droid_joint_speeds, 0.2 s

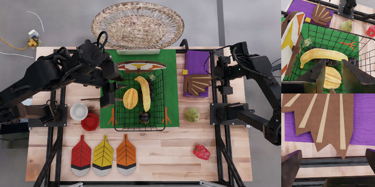R joints -80 70 50 -67 -13 -79, 180 -388 121, 0 22 -98, 100 -1 0, 79. L joints 23 95 113 -66 18 3, 111 56 359, -3 -71 -71, -97 -15 19, 18. Camera -2 -3 920, 13 -1 -99, 0 -100 1

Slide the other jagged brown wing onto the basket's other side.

[0.00, 0.00, 0.00, 0.00, 0.00, 0.00, 0.00, 0.10, 0.14, 0.08, 0.67, 0.19, -0.47, 0.77]
